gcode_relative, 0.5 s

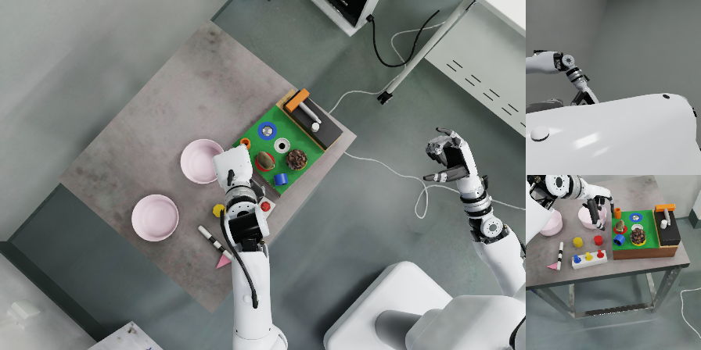R 317 -261 170, 58 59 57, 57 -79 23, 95, tips -40 94 192, -37 203 200, -50 121 152, -70 125 143, -91 131 136. L 571 54 126, -16 -37 -91, 94 -33 -3, 77, tips 20 74 201, 20 183 213, 33 118 159, 55 122 155, 77 127 151. Camera 441 145 1001, 12 -11 -99, -69 -73 0

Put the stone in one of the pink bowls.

T2 G91 G1 X1.2 Y-26.3 Z-1.7 A8.5 B4.8 C-5.4 S74.8
